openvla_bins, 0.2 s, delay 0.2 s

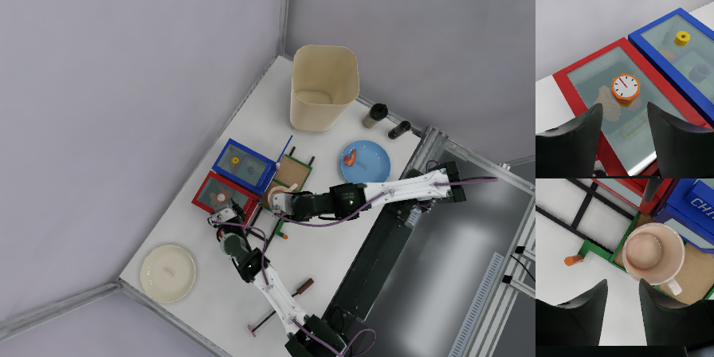R 75 101 823, -64 17 75, -6 -98 18, 36. L -149 87 846, -43 -80 42, 89 -45 5, 53. Camera 986, 0 -18 -98

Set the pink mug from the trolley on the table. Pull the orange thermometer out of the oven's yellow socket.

128 128 128 128 128 128 106 127 128 128 128 128 127 155
